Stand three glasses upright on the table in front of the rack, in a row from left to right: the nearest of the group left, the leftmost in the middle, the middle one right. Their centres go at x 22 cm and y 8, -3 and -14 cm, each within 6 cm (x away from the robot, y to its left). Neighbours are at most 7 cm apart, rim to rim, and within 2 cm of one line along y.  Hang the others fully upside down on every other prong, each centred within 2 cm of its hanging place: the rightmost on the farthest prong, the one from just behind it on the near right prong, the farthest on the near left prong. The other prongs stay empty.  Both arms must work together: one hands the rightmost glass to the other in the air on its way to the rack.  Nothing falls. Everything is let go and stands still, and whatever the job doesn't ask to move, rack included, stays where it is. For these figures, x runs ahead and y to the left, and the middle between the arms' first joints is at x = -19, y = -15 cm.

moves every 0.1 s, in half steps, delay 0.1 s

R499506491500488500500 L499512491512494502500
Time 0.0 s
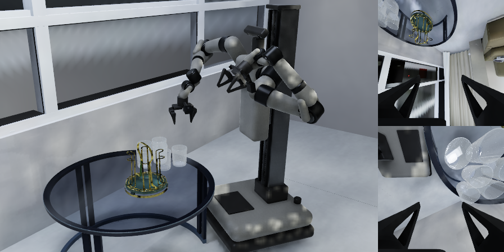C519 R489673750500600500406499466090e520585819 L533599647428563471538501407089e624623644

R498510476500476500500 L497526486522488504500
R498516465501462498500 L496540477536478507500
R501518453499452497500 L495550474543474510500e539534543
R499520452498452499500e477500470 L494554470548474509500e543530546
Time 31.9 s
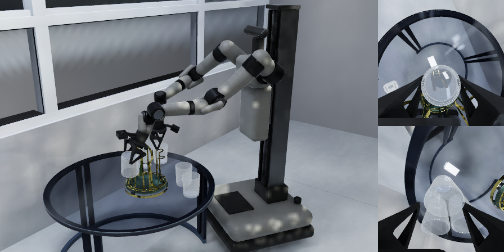C519 R458701732499600501491501400090e507618799 L432682645450585486450485586071e528620684

R507520492 L501514498
R505510493500498500460 L495502509499502502520
R505506493500498500460 L496500505499502502520
R504504495501498498460 L502504501501500498518
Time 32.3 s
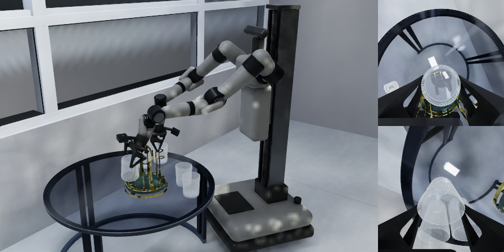C519 R458702731499600501492501400076e507620798 L431681645448584485451485586087e528619684

R506506496499498497460 L506510502
R506504496499500497460 L507506498e501504503
R508504497 L508508497e503510503
R505504498 L507508498
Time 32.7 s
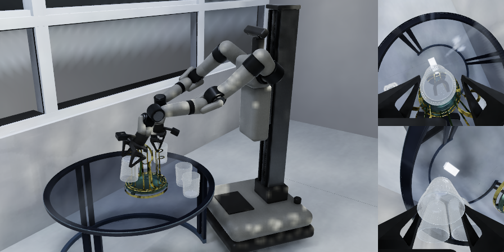C519 R457702731499600500492500400076e507619798 L430680645448584485451485586088e528620685

R513480499 L511482506
R518454498 L511446504
R527444478500504500490 L514422508496506509500
R525446467503510503490e495468509 L520416514496512516500
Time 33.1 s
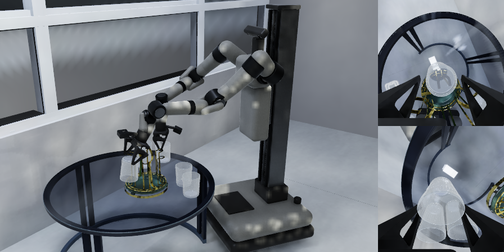C519 R462698729501600499490500400076e507618799 L433670645447583484453486587088e530627686

R539472436501514503490e493490485 L539446515497516525500
R547496415501516503490 L552474509494520528500
R553506398499516502490 L564492501491524529500
R562508393498516499490 L561486504491526531500
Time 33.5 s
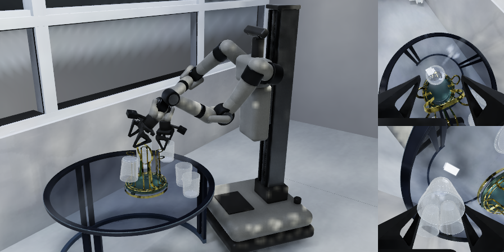C519 R472696712499600501476501403077e506620793 L441657648426566491472482594088e545645685

R556506403498516499490 L560478505490526533500
R548504413497514501490e493514440 L555470508489526534500
R532510437497508501490e491500450 L553472512489528534500
R514514456499506502490 L553472513488528536500
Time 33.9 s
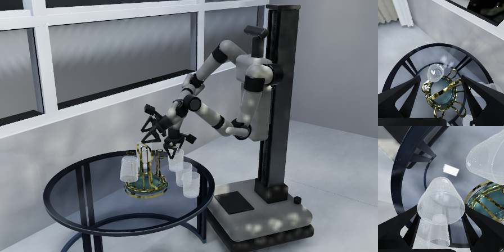C519 R482700699501600501469501405077e506625785 L450650650412547501493484598088e561657680

R498514478 L551476511490526533500
R497516490 L548480508491522529500
R498512495 L533484510495518519500
R500506496 L522490508495512513500
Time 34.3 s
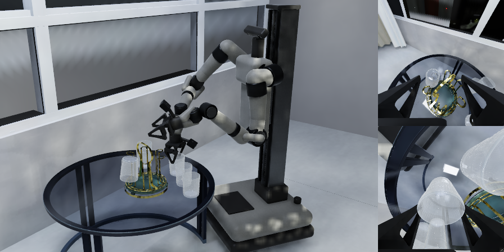C519 R481703696500600501466501406077e506626781 L459646651405529513510490599088e575663677

R499504497e495488496 L511494506498506506500
Re494488498 L505494504
R500504504 L501498503
R500502504 L501496503
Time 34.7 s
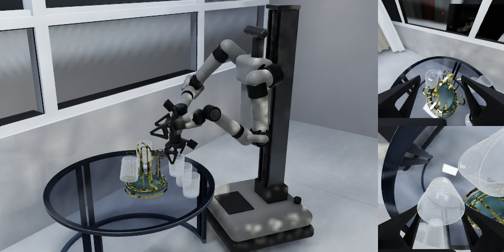C519 R481703695499600500467500406077e505625780 L459645652405526514513492599088e578663677

R500502504 L501498503
R502502501
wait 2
R499502502500500500515
R499502502500500500515
R502502501500500500514
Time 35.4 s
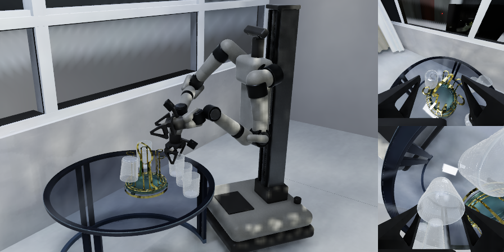C519 R481703696499600501467500406087e505625780 L460644652405526515513492599088e578663677

hold
hold
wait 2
R498470499
R497442501
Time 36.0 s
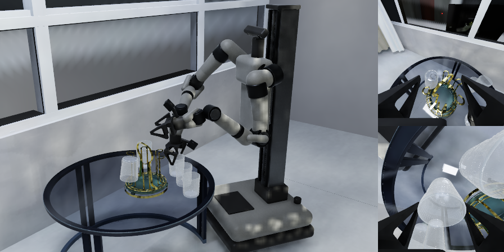C519 R483701695500600500467500406090e505623781 L460644652405526515513492599088e578663677

R487418506499504502500
R474410514501508503500
R439440532502524501500e483444517
R415472545502536501500e487454512
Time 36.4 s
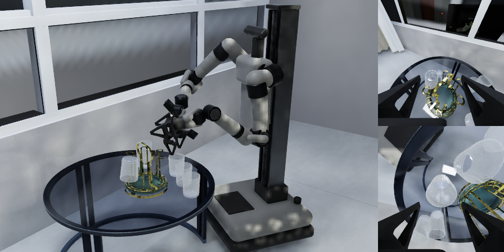C519 R479687696502600499461500408090e503618783 L460644652405526515513492599088e578663677

R393496558503546503500
R399502558502546501500
R401504553499546502500
R404506551500546500500
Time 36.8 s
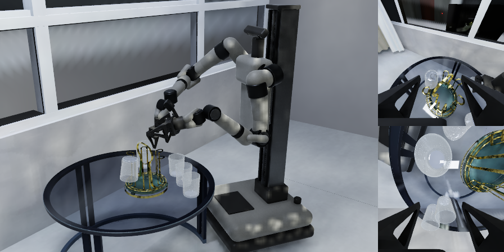C519 R458686707499600500433500425090e501614784 L460644652405526515513492599088e578663677

R411506548500542500500e493490485
R421504539500538500500e491486478
R444496517499526502500
R462492505497516501500
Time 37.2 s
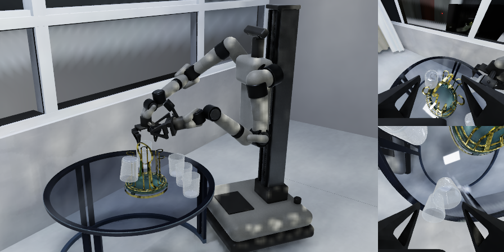C519 R442689718500600502415502447090e501613783 L460644652405526515513492599088e578663677

R482492497497506501500
R491494495
R496496494
R498496495
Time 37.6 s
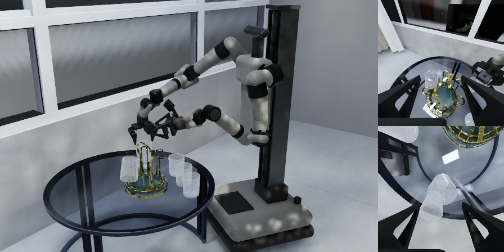C519 R440688718500600501414501449090e500613781 L460644652405526515513492599088e578663677

R497494497
R497494497
R496496499
R496498499
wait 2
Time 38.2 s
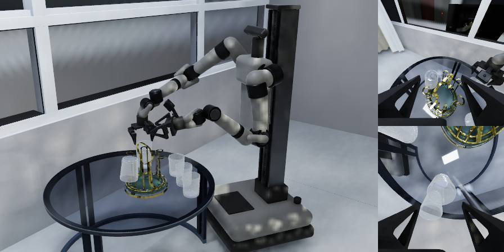C519 R440688718500600501414500449090e500613780 L460644652405526515513492599088e578663677

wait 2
R501516498
R501534496
R503554499
R506566502
R507562503
